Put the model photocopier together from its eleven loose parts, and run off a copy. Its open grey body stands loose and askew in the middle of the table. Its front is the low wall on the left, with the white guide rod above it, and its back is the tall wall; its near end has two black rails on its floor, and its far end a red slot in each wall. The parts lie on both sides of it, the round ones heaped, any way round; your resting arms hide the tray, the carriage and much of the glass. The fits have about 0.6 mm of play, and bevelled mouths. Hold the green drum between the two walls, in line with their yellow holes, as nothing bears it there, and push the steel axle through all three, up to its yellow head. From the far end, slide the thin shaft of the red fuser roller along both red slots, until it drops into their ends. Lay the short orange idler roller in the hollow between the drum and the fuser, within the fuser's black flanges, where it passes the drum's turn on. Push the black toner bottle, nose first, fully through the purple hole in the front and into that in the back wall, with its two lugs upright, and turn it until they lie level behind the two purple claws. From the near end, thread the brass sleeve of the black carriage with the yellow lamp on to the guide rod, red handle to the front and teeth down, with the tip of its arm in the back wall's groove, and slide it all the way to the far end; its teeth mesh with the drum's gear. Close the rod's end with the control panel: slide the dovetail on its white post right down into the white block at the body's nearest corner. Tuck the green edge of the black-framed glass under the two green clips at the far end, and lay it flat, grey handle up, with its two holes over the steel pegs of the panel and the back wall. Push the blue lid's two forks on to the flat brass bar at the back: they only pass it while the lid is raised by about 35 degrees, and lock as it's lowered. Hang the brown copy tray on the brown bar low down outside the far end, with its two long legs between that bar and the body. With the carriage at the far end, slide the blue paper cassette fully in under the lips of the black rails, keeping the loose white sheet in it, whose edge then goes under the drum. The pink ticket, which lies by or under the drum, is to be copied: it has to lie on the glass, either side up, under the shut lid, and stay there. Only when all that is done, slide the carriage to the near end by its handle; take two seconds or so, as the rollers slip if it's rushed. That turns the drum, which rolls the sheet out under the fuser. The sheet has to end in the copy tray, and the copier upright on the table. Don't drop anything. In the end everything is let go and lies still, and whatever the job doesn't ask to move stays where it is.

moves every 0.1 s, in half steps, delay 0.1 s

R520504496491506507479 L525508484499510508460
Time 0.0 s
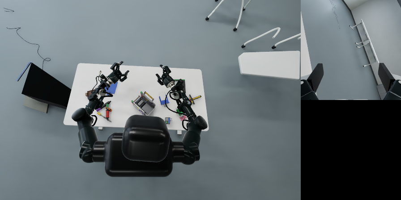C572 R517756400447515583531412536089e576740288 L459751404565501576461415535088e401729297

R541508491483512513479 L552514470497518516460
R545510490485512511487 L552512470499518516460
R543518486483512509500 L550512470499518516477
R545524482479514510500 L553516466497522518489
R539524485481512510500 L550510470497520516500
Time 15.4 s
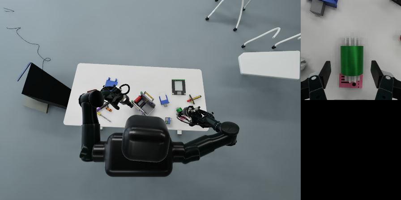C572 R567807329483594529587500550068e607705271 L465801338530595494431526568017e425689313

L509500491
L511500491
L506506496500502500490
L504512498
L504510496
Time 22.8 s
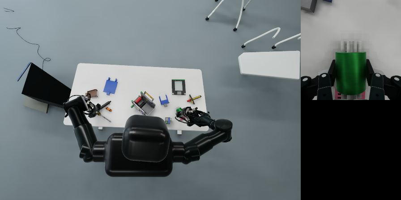C572 R566818331483594530587500550049e604711276 L393820325512599492554500584016e401697307

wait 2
R498474498 L502476500
R496446498500496500490 L504450500500498500490
R477432516506482498490 L520452498496484502490
R456438522508470495490 L538468493492474505490
R463458517506480498490 L532484493494484502490
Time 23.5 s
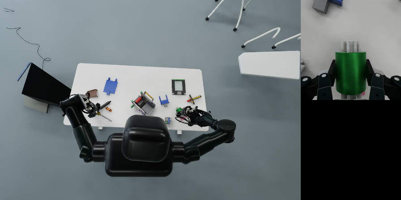C572 R563809329482594528582499557049e605706275 L396813324511599491546503588016e401690307

R461462517506478498490 L536488493494482502490
R451456516508468495490 L545488488490470503490
R459466517506478500490e488474525 L536492493492482501490
R461466515506478500490e486470527 L534492493492484501490
R451454520510466495490 L543490488490472503490
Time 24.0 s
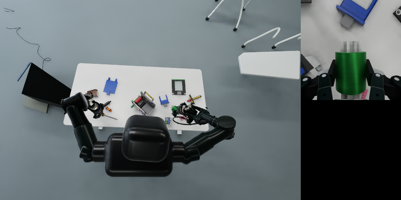C572 R554802330479594526568495573049e603702279 L405810321511598486528511595016e405687308

R459464517508476499490 L536492493494482500490
R461466515506478500490 L533492491494482500490
R451458514508468497490 L543488488490472501490
R459466515508478499490e480468526 L533492491492484499490
R461466513506478500490e478462526 L534492493492482499490
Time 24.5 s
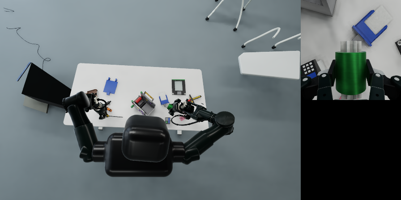C572 R543793332474594524548491587049e600697284 L414808318514597481507519598016e407685309

R449454520510466497490 L543490488490470499490
R459462519508478501490 L534492493494484498490
R461466513506478502490 L531492491494484498490
R449458512508468499490e470464525 L545490488490472499490
R459466515508478499490e474466520 L533492491492482499490
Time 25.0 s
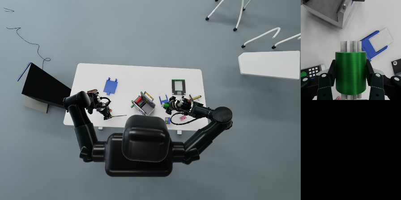C572 R533786334470593521526487596049e595691289 L423806315519595477486526596016e408685309

R459468517510476499490 L533492491494482497490
R447466516510466501490 L545490488490470497490
R437464517510462501490 L553488486490466495490
R439470517510462501490 L553488486490468495490
R435474515510462503490 L551488484489468493490
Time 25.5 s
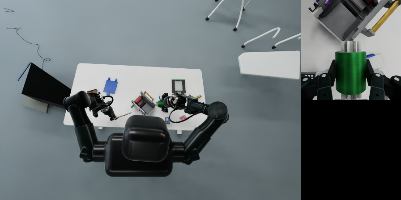C572 R521779336465592517498481598049e588685295 L435804312528592474464535586016e408685309

R437476515508462503490e454480528 L551488486489466493490
R435480515508462503490e450482528 L551488484489466493490
R437482517510462501490 L553488484491466491490
R437486513510462503490 L551488482491466491490e471508490
R437488513508462505490 L549488482489466491490e471510490
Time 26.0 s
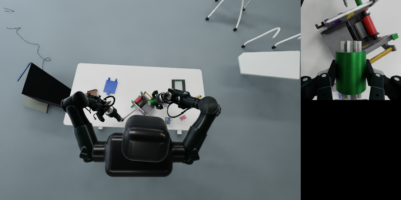C572 R506776338459591509465475590049e576683302 L449801308543588477443546568016e405685308

R435492513508462505490 L529494490494480495490
R435496513508462505490e434496522 L508500495
R439506509506464505490e432498522
R449508512508470503490
R461508509504478504490
